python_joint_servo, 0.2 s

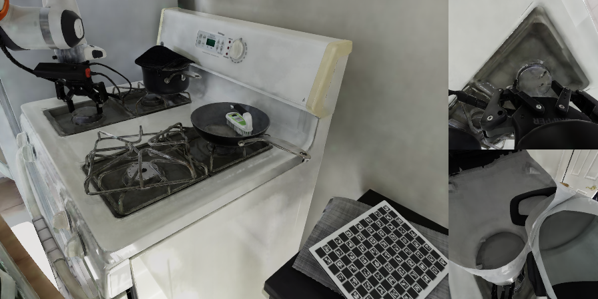R joints 29 25 14 -117 -11 142 14, 433 411 2, 0 0 -100, -58 81 0, 88. Camera 62 -462 403, 66 53 -53, 64 -77 4
arm.servo_j([0.513, 0.439, 0.247, -2.048, -0.187, 2.475, 0.250])
arm.gripper.move(0.088)

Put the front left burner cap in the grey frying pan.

arm.servo_j([0.513, 0.438, 0.247, -2.046, -0.187, 2.467, 0.250])
arm.gripper.move(0.086)
